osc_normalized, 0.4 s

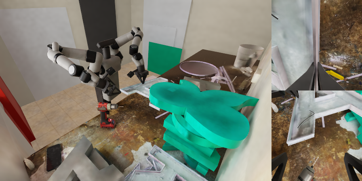R 310 -258 353, 36 73 -59, 90 -44 1, 89. L 350 -9 289, 22 -4 -98, -88 43 -21, 4. Camera 793 -752 804, -47 68 -56, 83 56 0

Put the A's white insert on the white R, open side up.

[-0.004, 0.053, 0.020, 0.040, -0.009, -0.014, -1.00, 0.017, -0.163, -0.002, -0.004, -0.002, -0.005, 1.00]
